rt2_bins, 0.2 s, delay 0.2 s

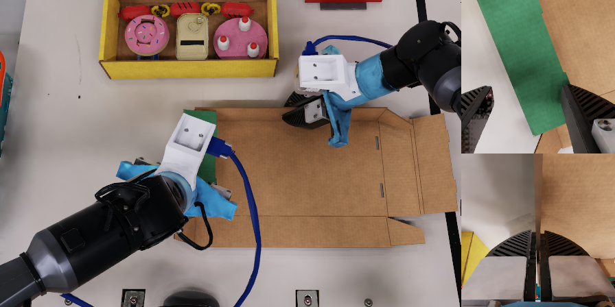R 378 -129 180, -3 61 -79, -100 0 4, 2. L 248 43 217, 31 -6 -95, -36 -93 -6, 67. Camera 122 -29 834, 27 1 -96, 0 -100 -1

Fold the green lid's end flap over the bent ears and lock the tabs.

0 128 128 128 128 128 128 255 127 128 125 104 140 136 73
